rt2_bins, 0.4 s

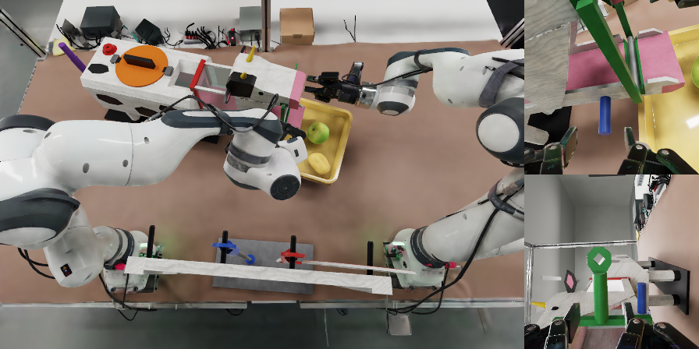R 543 -143 274, 25 97 0, -1 0 -100, 47. L 344 4 251, 71 10 -69, -23 -90 -37, 51. Camera -85 10 1040, 35 2 -94, 0 -100 -2

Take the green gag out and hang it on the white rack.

0 133 146 129 128 128 128 114 128 127 128 128 128 128 101
